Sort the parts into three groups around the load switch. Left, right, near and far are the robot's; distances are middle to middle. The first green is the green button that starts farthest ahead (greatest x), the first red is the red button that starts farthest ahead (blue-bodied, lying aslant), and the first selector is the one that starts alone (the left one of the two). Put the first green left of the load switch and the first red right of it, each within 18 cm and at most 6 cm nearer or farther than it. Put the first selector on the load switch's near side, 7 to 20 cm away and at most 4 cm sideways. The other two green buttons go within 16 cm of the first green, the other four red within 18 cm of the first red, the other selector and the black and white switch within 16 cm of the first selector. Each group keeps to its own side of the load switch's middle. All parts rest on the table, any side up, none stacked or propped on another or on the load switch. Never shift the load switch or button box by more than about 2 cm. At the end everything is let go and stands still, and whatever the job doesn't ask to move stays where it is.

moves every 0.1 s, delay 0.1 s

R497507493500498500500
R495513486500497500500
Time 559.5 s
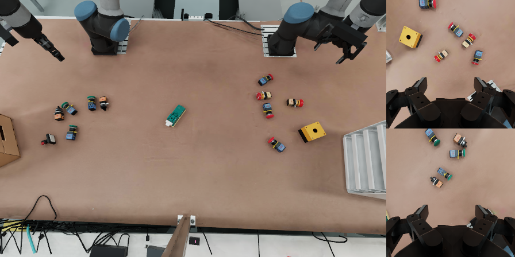C572 R359652381500600500426500567085 L623652375498600497427501568085

R489529470500492500493
R485543456500489500493
R480558441501484500486
R476569431501480500486
R474576425501476500484
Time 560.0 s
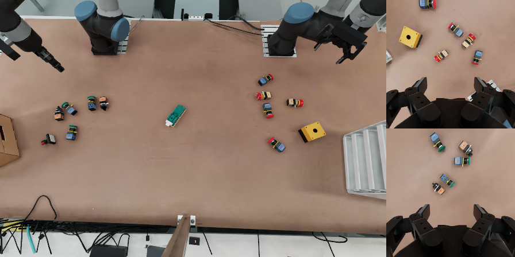C572 R355660370500600500420500561079 L623652375498600497427501568085

R473581421501474500486
R472583420501472500486
R472583418500471500487
R472583418500472500493
R471582418500472500494
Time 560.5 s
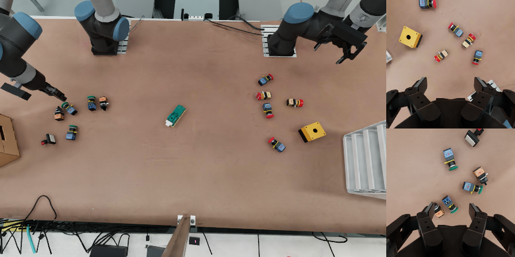C572 R346683346500600500407500537061 L623652375498600497427501568085

R474576424500475500500
R476570430500477500500
R481557444500482500500
R485546456500486500500
R491531472500491500500
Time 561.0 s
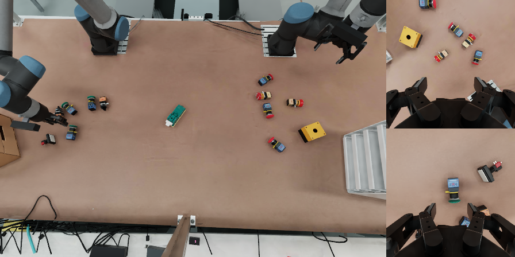C572 R338704324500600500401500513058 L623652375498600497427501568085

R495520483501494500500
R498511491501497500500
R500506496
R500504499
R501503500
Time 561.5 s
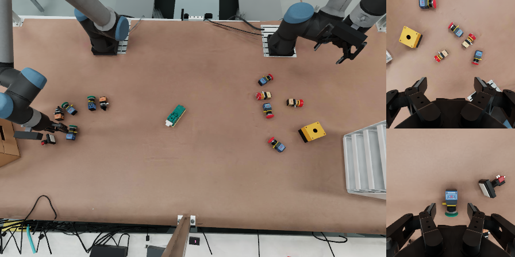C572 R336710318500600500400500507058 L623652375498600497427501568085

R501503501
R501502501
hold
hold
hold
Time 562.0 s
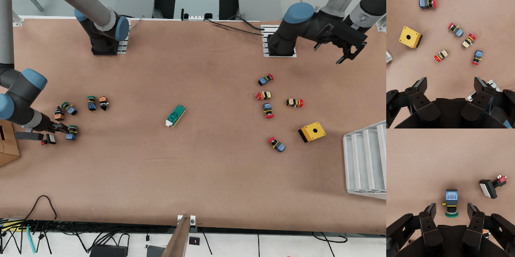C572 R337711318500600500400500507058 L623652375498600497427501568085

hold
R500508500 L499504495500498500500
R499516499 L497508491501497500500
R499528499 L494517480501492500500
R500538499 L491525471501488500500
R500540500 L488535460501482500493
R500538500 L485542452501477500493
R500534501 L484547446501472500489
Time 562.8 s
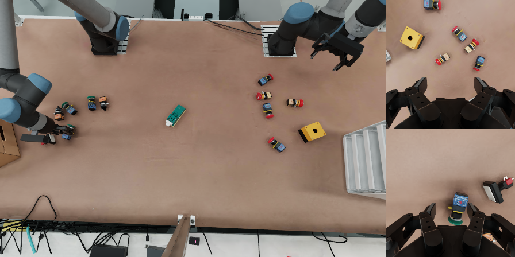C572 R336718317500600500400500507058 L621657368498600497421500561085

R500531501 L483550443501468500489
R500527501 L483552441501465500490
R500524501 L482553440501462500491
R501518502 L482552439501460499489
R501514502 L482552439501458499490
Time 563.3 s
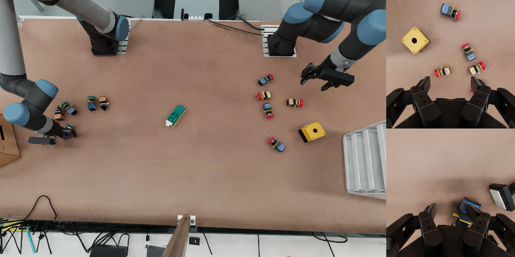C572 R336727317499600500400499507058 L615672351499600498405500531071

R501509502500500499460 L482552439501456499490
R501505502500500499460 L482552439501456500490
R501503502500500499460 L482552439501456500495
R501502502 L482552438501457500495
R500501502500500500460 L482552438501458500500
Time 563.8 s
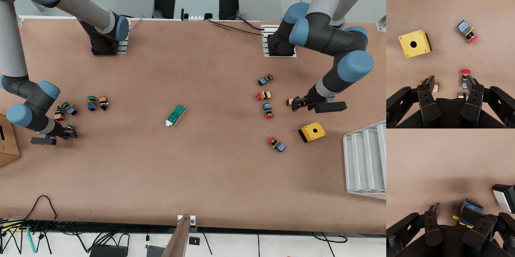C572 R337729317500600500400500506037 L609687333500600499401500487059

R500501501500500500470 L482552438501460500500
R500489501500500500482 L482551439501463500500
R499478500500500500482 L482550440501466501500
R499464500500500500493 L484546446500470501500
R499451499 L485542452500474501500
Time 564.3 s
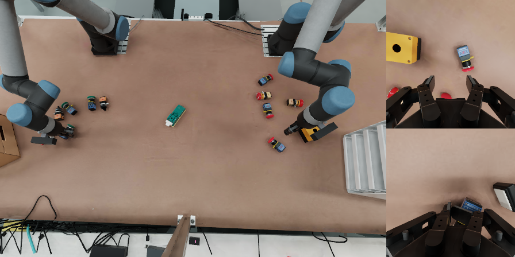C572 R337728318500600501400500506002 L604702315500600500414500449058

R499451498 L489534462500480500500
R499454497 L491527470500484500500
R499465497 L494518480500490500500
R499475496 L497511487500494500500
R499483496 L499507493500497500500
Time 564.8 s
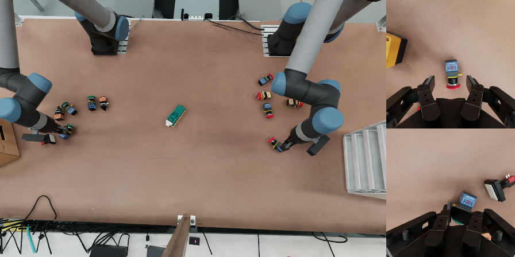C572 R337717319501600501400501506002 L600711304500600500426500433058

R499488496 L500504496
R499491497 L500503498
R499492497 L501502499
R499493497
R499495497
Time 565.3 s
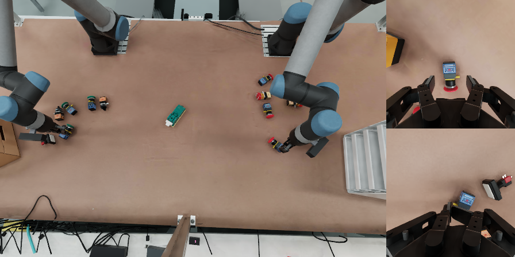C572 R337714318500600501400500506002 L600713302500600500427500431058

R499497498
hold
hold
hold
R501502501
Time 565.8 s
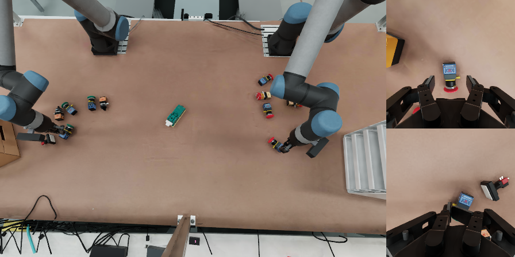C572 R336713318500600500400500506002 L600713302500600500428500431058

R501502501
R501502501
R500502501
R500502501
R500502501
R500502501
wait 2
R498501501500501500498 L501510500500497500500
R496501502 L502521501500494500500
R494500502500504500514 L502531501500494500500
R493500502500506500509 L502538501501495500500
R492499502500509500522 L502539501501496500500
R491498502500511500522 L502538501
R491498502500513500527 L501534501
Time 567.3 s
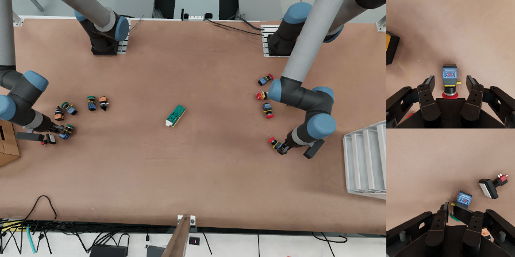C572 R335714318500600500401500511012 L601721302500600500431500428058

R491498502500514500526 L501531501
R491498502500516500532 L501523501
R491498502500516500530 L501517501
R491498503500517500522 L501511501500500500460
R491497503500517500519 L501507501500500500460
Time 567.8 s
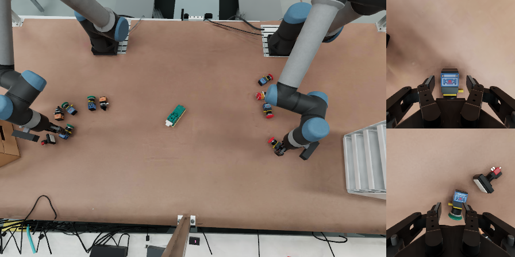C572 R333714319500600500403500525044 L601728302500600500432500427058

R491497503500516500508 L501504501500500500460
R491497503500515500500 L501503501500500500460
R491496502500513500500 L500502501501500500460
R491496502500512500500 L500501501501500500467
R491496502500509500500 L500493501501500500467
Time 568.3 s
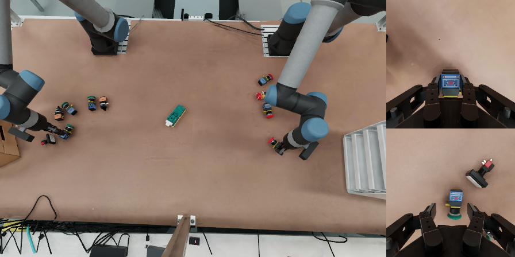C572 R330714320500600500408500540058 L601729302500600500432500427033

R491496502499507500500 L500485501501500500467
R493496501499505500500 L500470501
R495496501499503500500 L500455500
R497496500 L500448499
R498496500 L500445499
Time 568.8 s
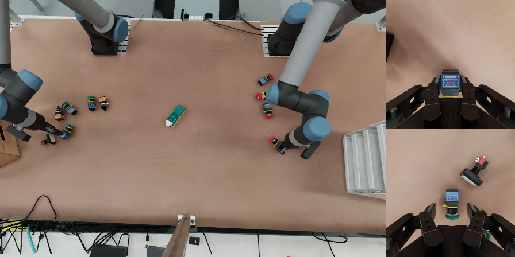C572 R328714320500600501411500547058 L601725303500600501432501427032

R499496499 L499452499
R499496499 L499459499
R499496499 L499470498
R499497499 L499479498
R500498500 L499485498
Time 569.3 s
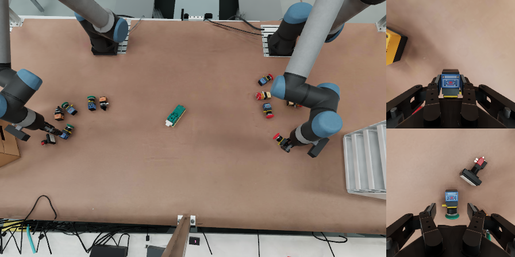C572 R328713320500600500412500547058 L601713303500600501432501427032

L499489498
L499491499
L499493499
L499495499
L500497499
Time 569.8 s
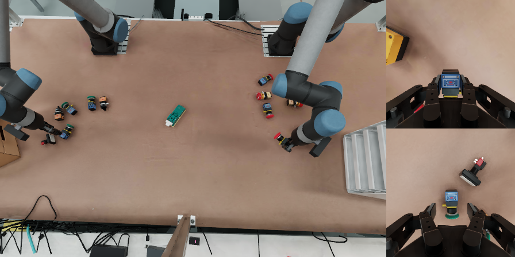C572 R328713320500600500412500547058 L601710303500600501432501427032

hold
hold
hold
L500502500
L500502501
L500502501
L500502500
L500502501
L500502501
L500502501
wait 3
R499506499500499500500 L491500503
R499511498500498500500 L482499505500502500490
R499520498500497500500 L460497512500504500490
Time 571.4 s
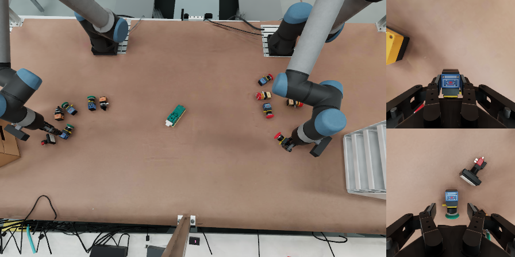C572 R328713320500600500412500547058 L600710303500600500432500427032

R499528498500497501500 L442495517500507500490
R499529498 L421493524499510500490
R499529499 L407492528499512500490
R500526499 L398493532499514500490
R500524499 L392493533499516500490
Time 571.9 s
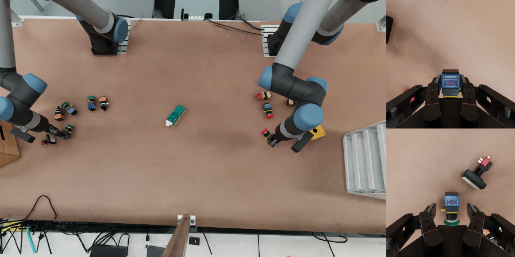C572 R328720320500600500411500545058 L582709308500600501426500433032

R500523499 L390494534499519500490
R500522499 L388494534500520500490
R499519500 L388496535500522500490
R499517500 L387497535500523500490
R499512500 L387498535500523500490
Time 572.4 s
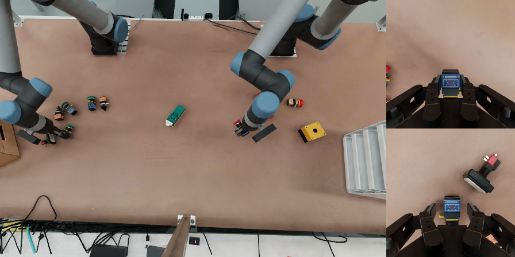C572 R328727320500600500411500545058 L550708318500600500415500448032

R499508500 L387498535500524500490
R499505499500500500460 L387499535500524500490
R499502499500500500460 L387499535500524500490
R499501499500500500460 L387499535500523500490
R499499499 L387499535500522500490
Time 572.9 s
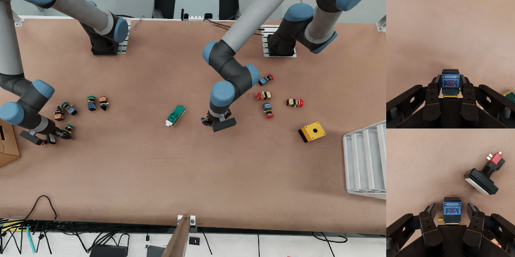C572 R328730320500600500411500545051 L516708328500600500405500470032

R499498499500500500460 L387499536500521500490
R499498499500500500468 L387499536500520500490
R499491499500500500468 L388499536500518500490
R499485499500500500468 L389499535500516500490
R500473499 L395503533500513500490
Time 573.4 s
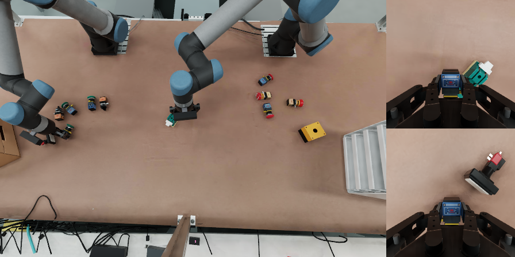C572 R328730320500600500410500545032 L482708338500600500400500491032

R500462499 L400507532500511500490
R500457499 L414519528500508500490
R500456499 L426529524500505500490
R500461499 L447539518
R500467500 L465546512
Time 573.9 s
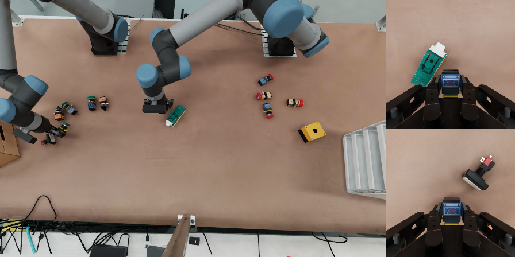C572 R328721320500600501410500545032 L454712347500600500400500502032

R500477500 L479545507
R500484499 L489542504
R500490499 L494534502
R500493499 L496528501
R500494499 L498520501500500500514
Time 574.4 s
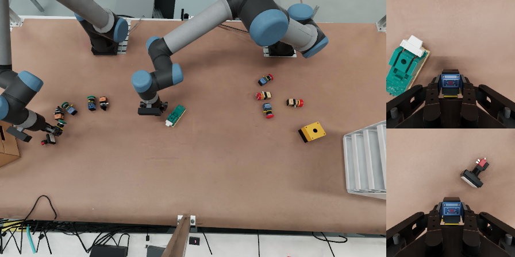C572 R328715320500600501410500545032 L447725349500600500400500502032

R500495499 L499513501500500500514
R500496499 L499508501500500500514
R500497499 L499504501500500500514
L499503501500500500509
L500502501
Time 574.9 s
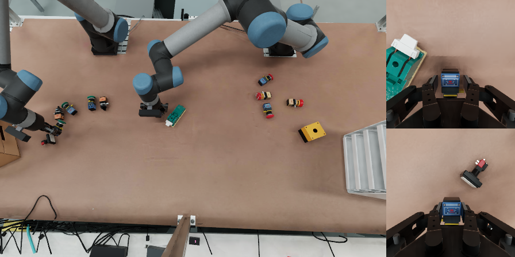C572 R328714320500600500410500545032 L447728349500600500400500502046

hold
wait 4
R509498502 L500493500
R518496502500499500490 L500486500
R539491505500498500490 L500472500
R557488507500497500490 L500457500
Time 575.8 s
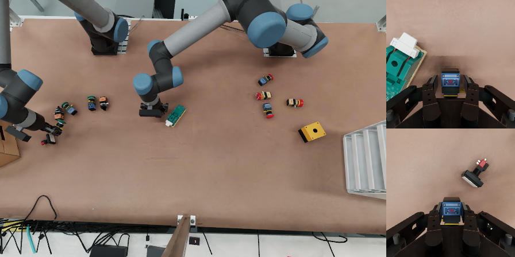C572 R329713320500600500410500544032 L447729350501600500400501502046

R578486510500495500490 L514445502500501501500
R593486512500494500490 L529438504500502501500
R603489514500493500490 L549446507500505501500
R609492515500492500490 L566457509500507501500
R612495516501492499490 L579470511499511501500
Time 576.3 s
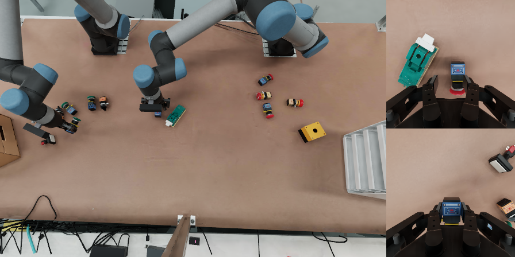C572 R352709321500600499408500540032 L453716351501600501400501504046

R613498516501491499490 L586481512499514501500
R614500517501490500490 L590488513499517501500
R614501517501490500490 L591492513500520501500
R615501517500489500490 L592494513500523501500
R614501516500489500490 L592495513500525501500
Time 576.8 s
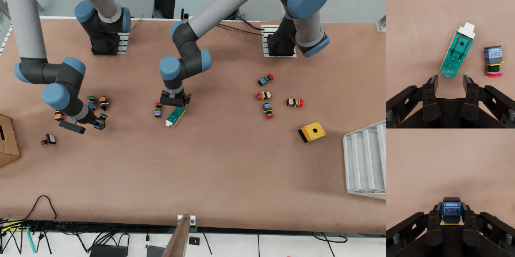C572 R387707325500600500405500531032 L478712355501600500402501519046

R614502515500489500490 L592496513500527501500
R614502515501489500490 L592496513500529501500
R614502514501489500490 L592496514500530501500
R614502514501489500490 L592497514500532501500
R614503514501489500490 L592497514500532501500
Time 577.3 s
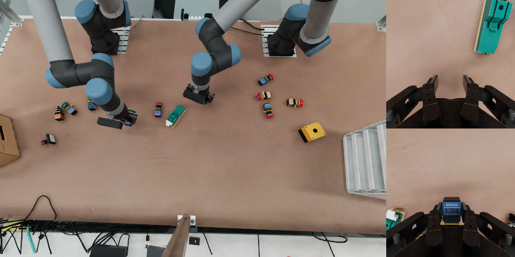C572 R421707329500600500402500520032 L506712359501600501411501546046

R614503514501490500490 L592497514499533501500
R615503515500490500490 L592498514499533501500
R615503515500491500490 L592498514499533501500
R614504515500492500490 L592498514500533501500
R612504514501493500490 L592498514500533501500
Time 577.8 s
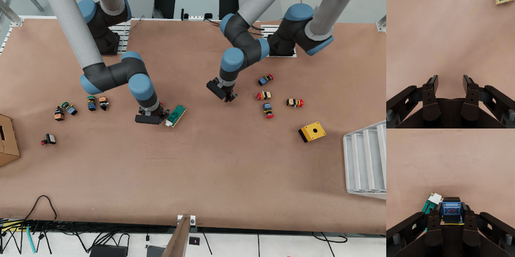C572 R455707333500600499400500509032 L534712364501600500432500574046

R605509513501494500490 L592498514500531501500
R599513513501495500490 L592499514500530501500
R585525511501497500490 L592499514500528501500
R572535510 L592499514500527501500
R551544507 L588499514499525501500
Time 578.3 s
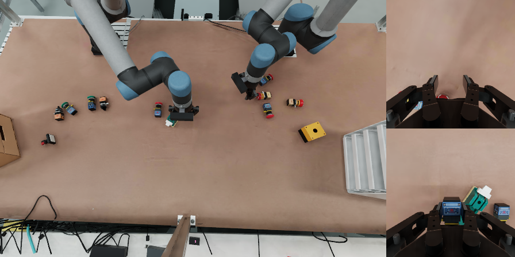C572 R486709337500600500400500503032 L561713368501600501460500591046

R533551505 L585499513499523501500
R518549503 L575499512499519501500
R509545502 L567499510499516501500
R504538501 L552499508500512501500
R501532501 L541499506500509501500
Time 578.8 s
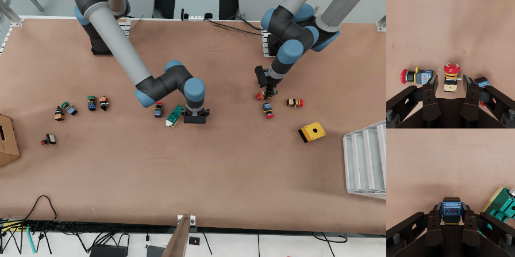C572 R496722338500600500400500503032 L586713372501600500481500598046

R500524502500500501514 L527498504500506501500
R499518502500500501514 L517498502500504500500
R499513503501500501514 L509498501
R499510502501500500514 L505498500
R499508502501500500512 L502498500
